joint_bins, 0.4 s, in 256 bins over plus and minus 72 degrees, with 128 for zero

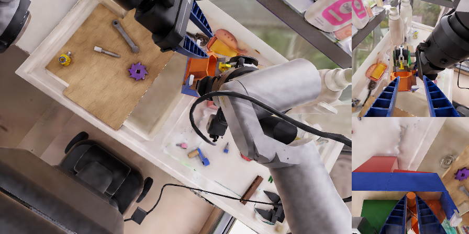R joints -114 -67 91 -96 75 -71 -61, 456 -154 211, 21 7 -98, -42 91 -3, 16. L joints -84 39 -21 -86 88 83 95, 454 -64 386, 23 -78 -59, -93 -36 11, 43. Camera 249 -71 743, 15 -8 -98, 56 -81 15

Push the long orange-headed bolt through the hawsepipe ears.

128 129 128 130 128 128 127 0 128 128 128 128 128 128 128 106
